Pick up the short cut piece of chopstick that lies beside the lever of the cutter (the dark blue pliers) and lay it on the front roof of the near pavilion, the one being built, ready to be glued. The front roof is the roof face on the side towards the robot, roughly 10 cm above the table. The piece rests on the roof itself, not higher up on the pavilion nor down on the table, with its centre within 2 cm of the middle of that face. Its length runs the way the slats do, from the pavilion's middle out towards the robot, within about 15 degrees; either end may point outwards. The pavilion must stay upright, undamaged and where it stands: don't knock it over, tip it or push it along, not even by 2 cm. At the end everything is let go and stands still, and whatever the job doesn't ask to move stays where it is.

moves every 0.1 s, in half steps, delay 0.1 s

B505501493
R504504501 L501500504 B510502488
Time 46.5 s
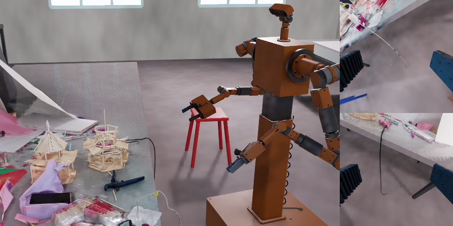C520 R525706817413538469457472586088e655683884 L565698625423559475504543590088e688694635 E500537

R504504501 L501500504 B514503484
B517504482
B518504481
B518504480
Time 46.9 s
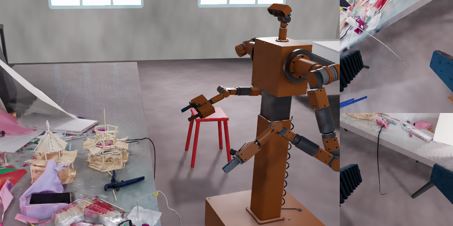C520 R523706819412538471459472587088e655683882 L557699626423559477506543590088e682694633 E500537

B518504480
B518505480
B518505480
B518505480
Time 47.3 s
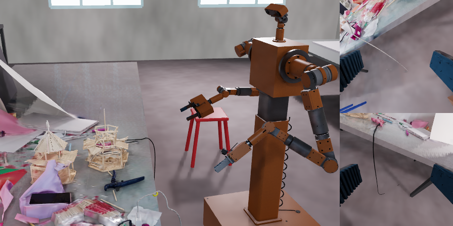C520 R522706822411538475463472589088e656683880 L548699627422559480510543590088e673694629 E500537

B519505480
B519505480
B519505480
B518505480
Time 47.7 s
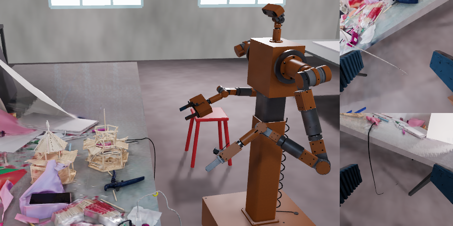C520 R520706824410538478466472590088e656683877 L540699629421559483513543589088e665694627 E500537

B518505480
B518505480
B518505480
B518505480
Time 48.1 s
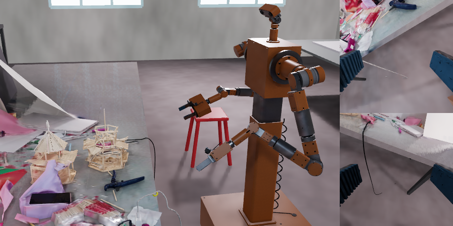C520 R518706827409538482470472591088e657683874 L529699631421559486517543589088e654694623 E500537

B518505480
B518505480
B518505480
B518505480
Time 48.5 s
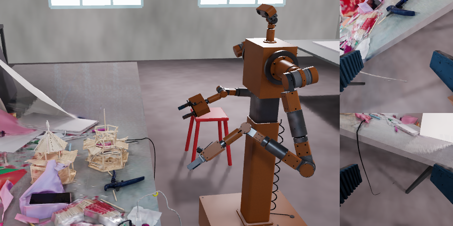C520 R517706829409538485473472592088e657683871 L520699633420559489520543588088e644694621 E500537

B518504480
B518504481
B518504481
B518505480
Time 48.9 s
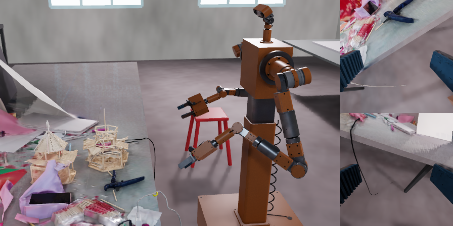C520 R515706832408538489477472593088e657683868 L511699636420559492524543587088e635694618 E500537

B518505480
B518504480
B518504480
B518504480
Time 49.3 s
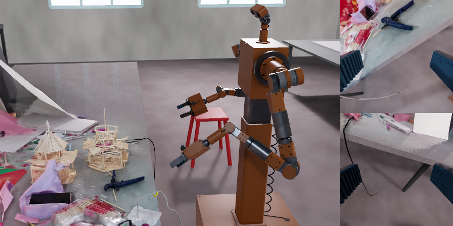C520 R514706834408538492481472594088e657683865 L502699638420559495527543586088e625694616 E500537

B519504480
B519504480
B519503480
B519503480
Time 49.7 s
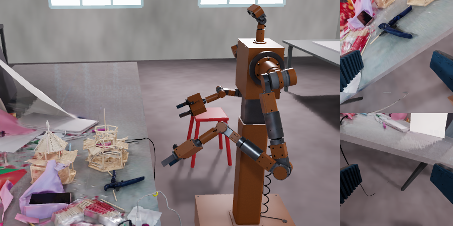C520 R513706837408538496484472595088e657683862 L494699641419559499530543585088e615694615 E500537

B518503480
B518503480
B518503480
B519502480
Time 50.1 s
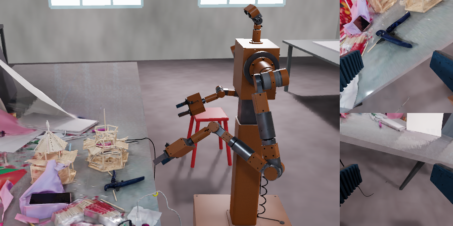C520 R512706839408538500488472595088e657683859 L485699645419559502534543584088e606694613 E500537

B519502480
B519502480
B519503481
B519503480
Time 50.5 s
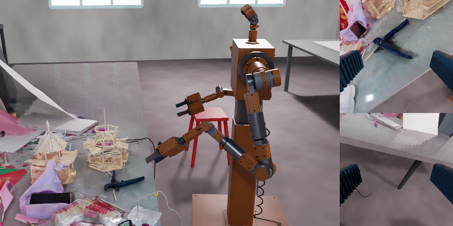C520 R511706842408538503492472596088e657683856 L476699649420559505537543582088e596694613 E500537

B519503480
B519503480
B519503480
B514502486
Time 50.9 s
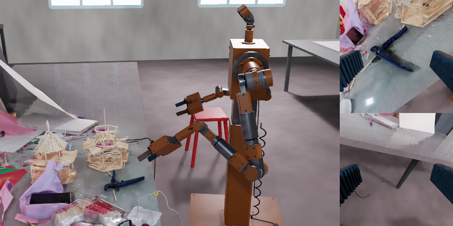C520 R510706845408538507496472596088e656683853 L468699653420559508540543581088e587694612 E500537

B509501492
hold
hold
hold
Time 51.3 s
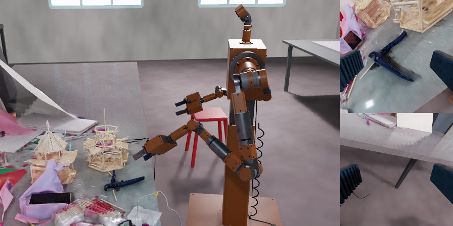C520 R510706846408538508497472596088e656683852 L465699655420559509541543580088e582694613 E500537

hold
hold
L496502500504494498460
L494502499506488497460
L486498500513474494460
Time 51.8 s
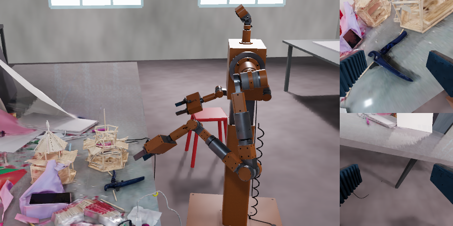C520 R510706846408538508497472596088e656683852 L464699655420560508539541582072e581695616 E500537

L480500498521462492460
L472500501529450491466
L468500502533442486478
L466498504533440486490
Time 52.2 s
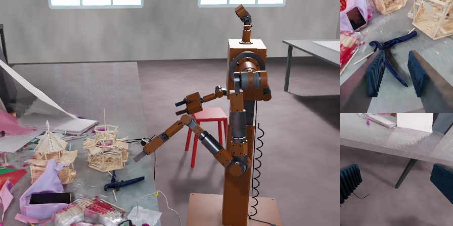C520 R510706846408538508497472596088e656683852 L459700654427567490507521598024e571698639 E500537

L466498504535440488500
L466500506535440488500
L464498504533438486500
L465502508535440486500
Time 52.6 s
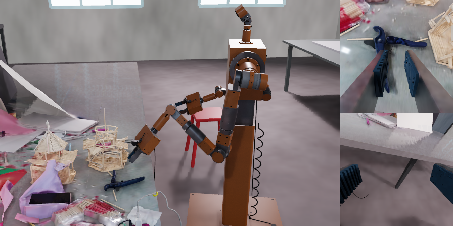C520 R510706846408538508497472596088e656683852 L453701653443579477461498592021e554694664 E500537

L464502506535440488500
L464502506533438486500
L465500508533438486500
L467502508533440486500
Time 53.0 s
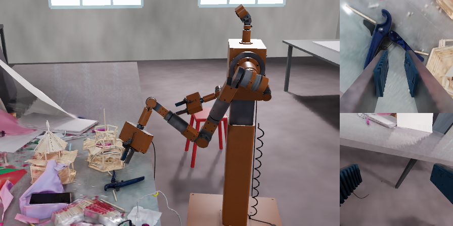C520 R510706846408538508497472596088e656683852 L446702654463590476422484560020e536681679 E500537

L465500508533440488500
L467504510533440488500
L469506510533440486500
L469508510535438486500
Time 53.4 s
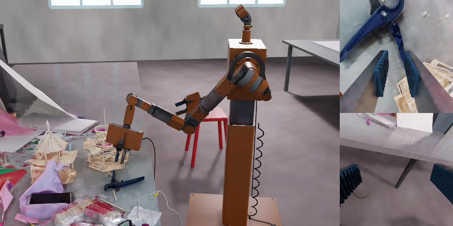C520 R510706846408538508497472596088e656683852 L440705656482598488402484513020e521667684 E500537

L469506510535438486500
L471510511533440486500
L471512511533440486500
L477516513529448487500
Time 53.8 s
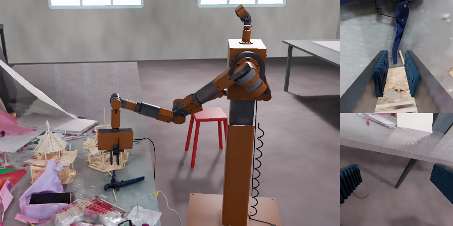C520 R510706846408538508497472596088e656683852 L434708659494600508407498464020e509655681 E500537

L477516513523456489500
L485516512511476495500
L491516509
L495514509
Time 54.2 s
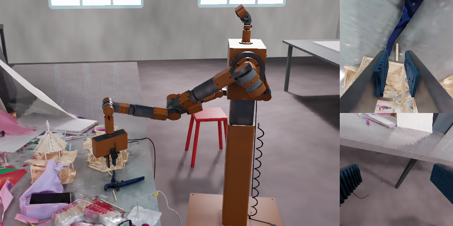C520 R510706846408538508497472596088e656683852 L430712661496598518416506446020e505650677 E500537

L498508504
hold
hold
hold
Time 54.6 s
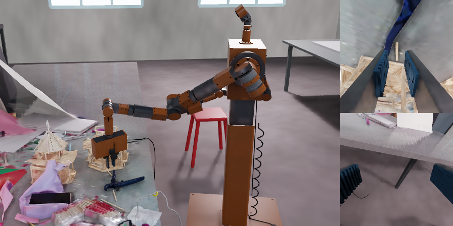C520 R510706846408538508497472596088e656683852 L430712662496598518416506446020e505649677 E500537

hold
L496502502
L494502503
L489506505
L483508510500502500500
L483514510
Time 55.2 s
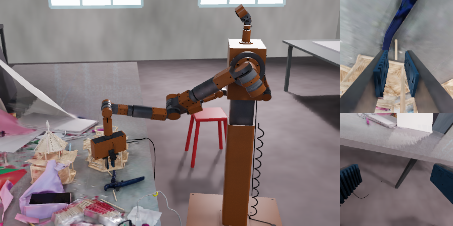C520 R510706846408538508497472596088e656683852 L428714664497598518416507446020e504649676 E500537

L481520510
L487524508
L491526505
L496526502
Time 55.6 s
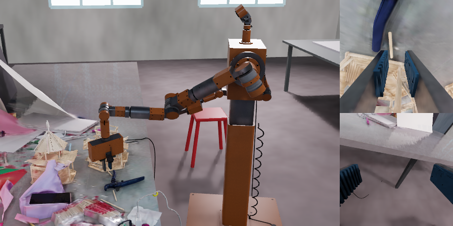C520 R510706846408538508497472596088e656683852 L425719666496598518416507447020e503647674 E500537

L500524502
L500516500
L500510500e501506488
L500506500e499506488
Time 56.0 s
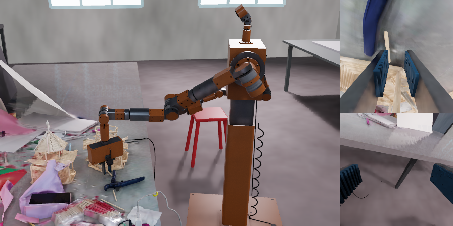C520 R510706846408538508497472596088e656683852 L424722666496598518416507447020e503648673 E500537

hold
hold
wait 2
L502500500
L504500502
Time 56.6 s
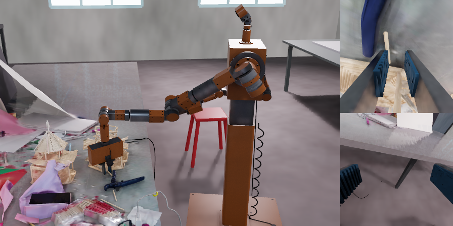C520 R510706846408538508497472596088e656683852 L424723666496598518416506447020e503649672 E500537

L506500503
L506500503
L504502504
L504502504
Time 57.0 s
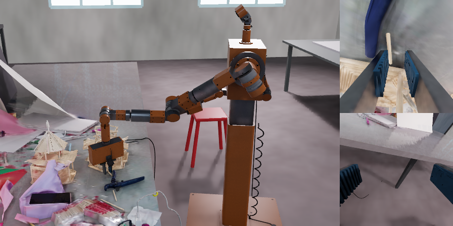C520 R510706846408538508497472596088e656683852 L425723666496598518416506446020e504650673 E500537

L504504502
L502506502
hold
L500504500
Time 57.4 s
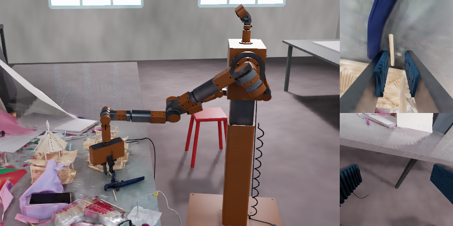C520 R510706846408538508497472596088e656683852 L426723667496598518416506446020e504651673 E500537

L500506500
hold
L500504500
L500506500
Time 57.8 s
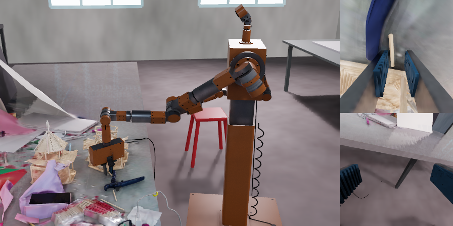C520 R510706846408538508497472596088e656683852 L426724667496598518416506447020e504651673 E500537

L500500500
L500500500
L500500500
L502498500
L502496500
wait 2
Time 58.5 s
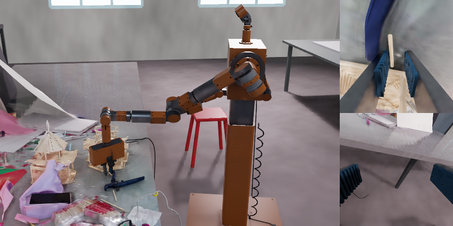C520 R510706846408538508497472596088e656683852 L426724667496598518416506446019e504651673 E500537

hold
L500502500500500500481
L502502500500500500481
L502488498500500500490
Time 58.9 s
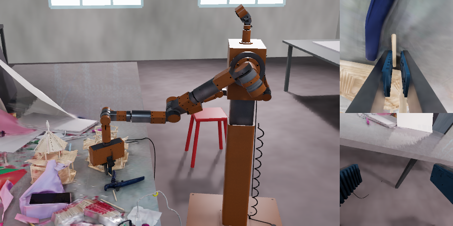C520 R510706846408538508497472596088e656683852 L426724667496598518416506446003e504651673 E500537

L502478496
L505462491
L507450489
L503472494
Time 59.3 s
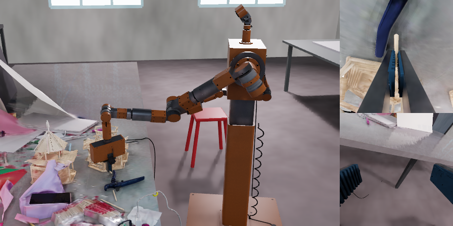C520 R510706846408538508497472596088e656683852 L427717665497598518416507447003e504650674 E500537

L500494498
hold
hold
L502494498
L502488496
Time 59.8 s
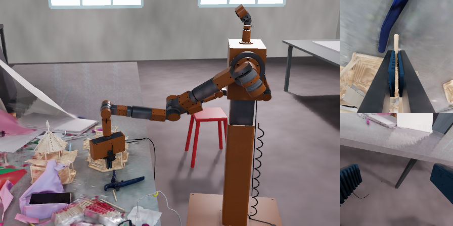C520 R510706846408538508497472596088e656683852 L427715665496598518416506447003e504650675 E500537

L505474489
L510460483
L516446478491534507498
L521438475483566514498
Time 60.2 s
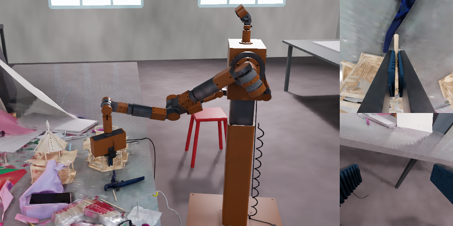C520 R510706846408538508497472596088e656683852 L430707661496599515410503456003e505651676 E500537

L532442482481570514498
L539446488479572514498
L547452503479572514498
L554458514479572514498
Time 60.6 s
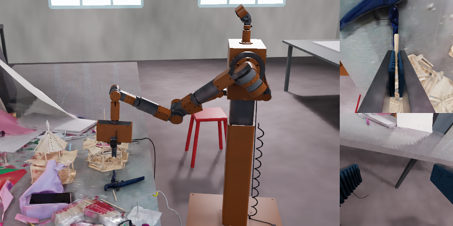C520 R510706846408538508497472596088e656683852 L438694658491600504401490512003e510657678 E500537

L552468530479572514498
L551482543479574514498e551560502
L543490556479574514498e550556498
L535496562479572514498
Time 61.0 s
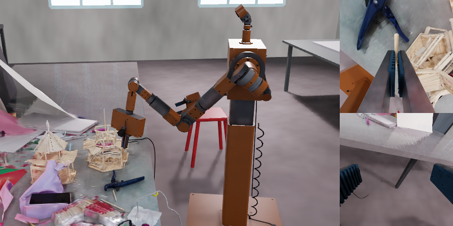C520 R510706846408538508497472596088e656683852 L449689667480598496425487565003e520668680 E500537

L522506568481572512498
L510510571479574512498
L498514569479572514498
L487520566479572514498
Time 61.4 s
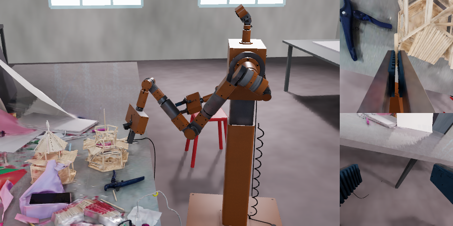C520 R510706846408538508497472596088e656683852 L451690683467594497473494596003e527676679 E500537

L480520551487546508498
L474520537494520503498
L480514520498508500498
L489508509
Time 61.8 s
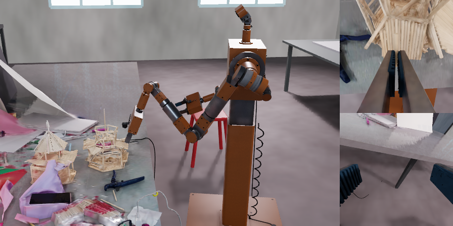C520 R510706846408538508497472596088e656683852 L446694692463593499497500600003e529678676 E500537

L492504505
hold
hold
hold
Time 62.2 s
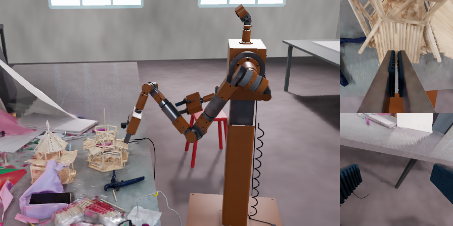C520 R510706846408538508497472596088e656683852 L445695692463593499497500600003e528678676 E500537

L498502500
L496504500
L496504500
L496506502
L498504502
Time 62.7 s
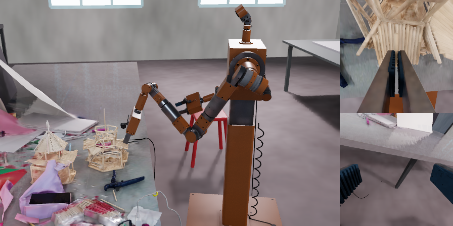C520 R510706846408538508497472596088e656683852 L444695693463593499497500600003e528678676 E500537

L498504500
L496506500
L496508500
L496506500
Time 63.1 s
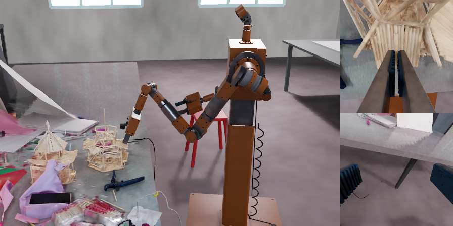C520 R510706846408538508497472596088e656683852 L444696693463593499497500600003e528678676 E500537

L498504500
L498504500
L498506500
L498506500
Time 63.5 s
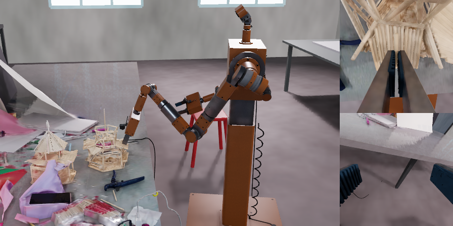C520 R510706846408538508497472596088e656683852 L443697693463593499497500600003e528678676 E500537

L500504500
hold
hold
hold
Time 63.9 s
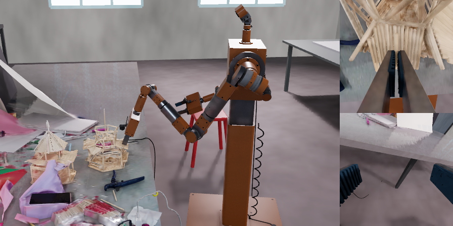C520 R510706846408538508497472596088e656683852 L443697693463593499497500600003e528678676 E500537

hold
L500502500498500500514
L500500500498500500512
L500500500500500500506
hold
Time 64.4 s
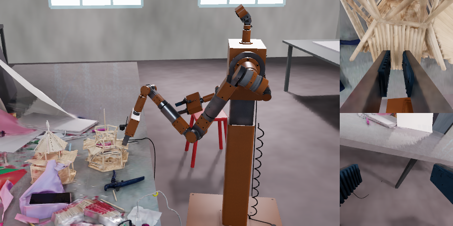C520 R510706846408538508497472596088e656683852 L443698693463593498497500600015e528678676 E500537

hold
hold
L502494500
L506486501
L516466500490496501514
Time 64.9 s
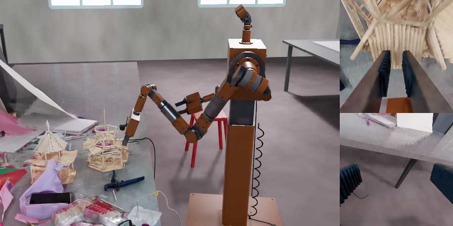C520 R510706846408538508497472596088e656683852 L444697693463593498497501600015e528677677 E500537

L524450499478492500514
L528452503476490501518
L532460502476490501511
L518478502486496500500
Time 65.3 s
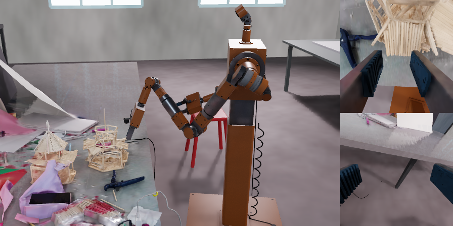C520 R510706846408538508497472596088e656683852 L451687692464591479489518598040e526675680 E500537

L502494504
hold
hold
hold
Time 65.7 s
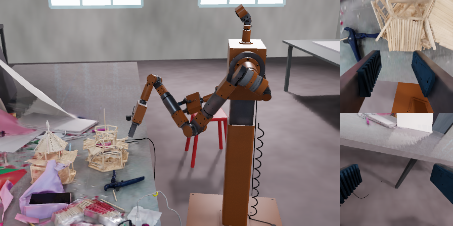C520 R510706846408538508497472596088e656683852 L451686693464591478490520597040e525674682 E500537

hold
hold
hold
hold
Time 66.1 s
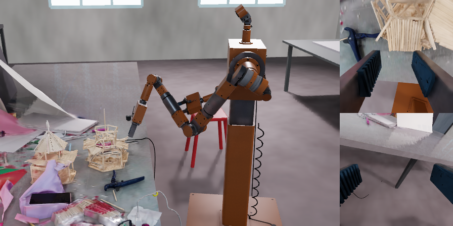C520 R510706846408538508497472596088e656683852 L451686693464591478490520597040e525674682 E500537

hold
hold
hold
hold
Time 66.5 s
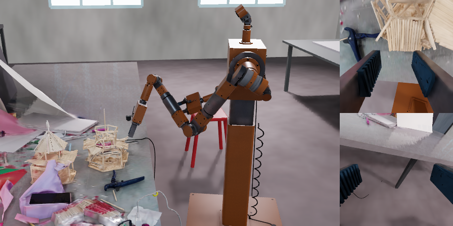C520 R510706846408538508497472596088e656683852 L451686693464591478490520597040e525674682 E500537

hold
hold
hold
hold
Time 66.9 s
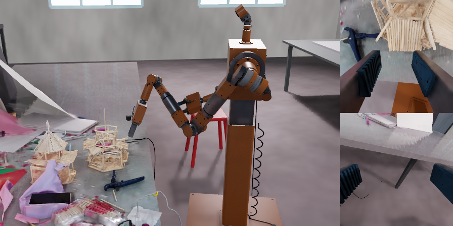C520 R510706846408538508497472596088e656683852 L451686693464591478490520597040e525674682 E500537

done
